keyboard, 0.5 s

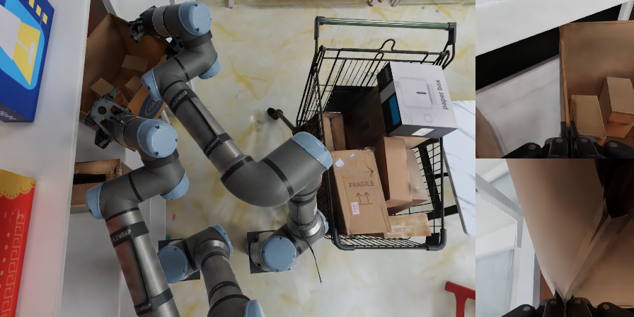R -290 765 637, -72 57 39, -48 -1 -88, 5. L -341 764 306, -68 64 36, 48 1 88, 5. Camera 1863, 5 96 26, 100 -5 0

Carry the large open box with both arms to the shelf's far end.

R> a29 f3 w2 q4 x5 L> a7 f2 w1 q4 x5
